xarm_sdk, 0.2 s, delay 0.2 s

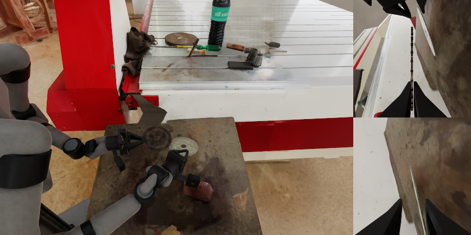R 469 -210 1, 88 34 -32, -33 -3 -94, 28. L 357 -82 38, 92 -37 -10, -2 22 -98, 3. Camera 194 -525 599, 43 58 -69, 82 -57 2
right.set_servo_cartesian([468.7, -209.7, 1.5, -108.6, 5.2, -70.7])
right.set_gripper_position(263)
left.set_servo_cartesian([356.6, -82.1, 37.9, -96.0, 11.2, -113.0])
left.set_gripper_position(27)

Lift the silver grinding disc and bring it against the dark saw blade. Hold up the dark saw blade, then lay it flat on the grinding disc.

right.set_servo_cartesian([468.7, -211.0, -0.5, -110.1, 4.4, -70.8])
right.set_gripper_position(850)
left.set_servo_cartesian([356.6, -82.1, 37.8, -96.1, 11.2, -112.9])
left.set_gripper_position(0)
